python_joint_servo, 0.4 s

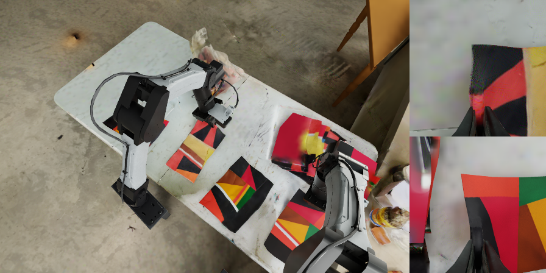R joints 10 118 93 -67 19 98, 384 -220 76, 1 -33 -94, -100 -4 1, 9. L joints 8 117 89 -65 21 94, 374 218 66, -1 -36 -93, -100 -6 4, 9. Camera 63 -25 787, 31 29 -90, 68 -74 0
right.servo_j([0.171, 2.067, 1.620, -1.177, 0.340, 1.708])
right.gripper.move(0.009)
left.servo_j([0.132, 2.050, 1.547, -1.135, 0.368, 1.647])
left.gripper.move(0.009)

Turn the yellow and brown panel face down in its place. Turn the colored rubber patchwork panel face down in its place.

right.gripper.move(0.006)
left.servo_j([0.132, 1.989, 1.576, -1.208, 0.379, 1.648])
left.gripper.move(0.002)
